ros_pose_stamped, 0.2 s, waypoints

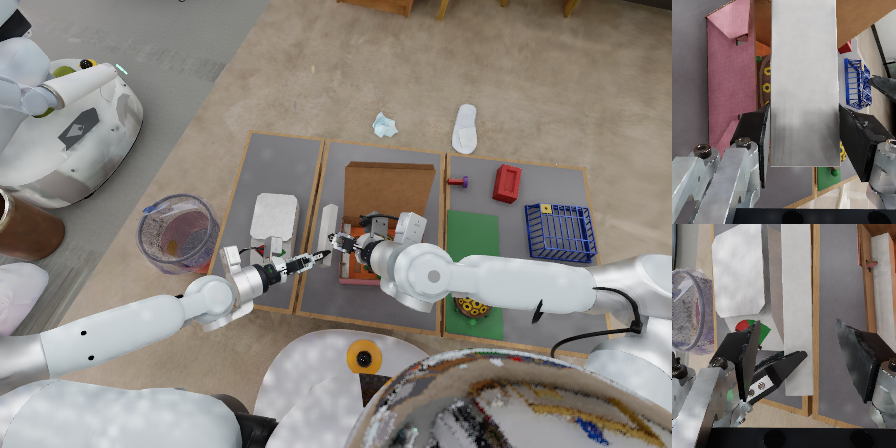R 366 102 456, 37 53 -76, -1 -82 -57, 49. L 340 140 403, 55 -69 -48, 0 -57 82, 40. Camera 129 67 1183, 36 6 -93, 14 -99 -1
right_pose: {position: {x: 0.3656, y: 0.1019, z: 0.4558}, orientation: {x: -0.937, y: 0.060, z: -0.180, w: 0.294}}
right_gripper: {position: 0.0486}
left_pose: {position: {x: 0.3397, y: 0.1397, z: 0.4031}, orientation: {x: 0.849, y: 0.130, z: 0.254, w: 0.444}}
left_gripper: {position: 0.0400}

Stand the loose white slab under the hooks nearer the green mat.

right_pose: {position: {x: 0.3720, y: 0.1074, z: 0.4455}, orientation: {x: -0.938, y: 0.058, z: -0.181, w: 0.291}}
right_gripper: {position: 0.0491}
left_pose: {position: {x: 0.3397, y: 0.1388, z: 0.4036}, orientation: {x: 0.849, y: 0.130, z: 0.254, w: 0.445}}
left_gripper: {position: 0.0272}
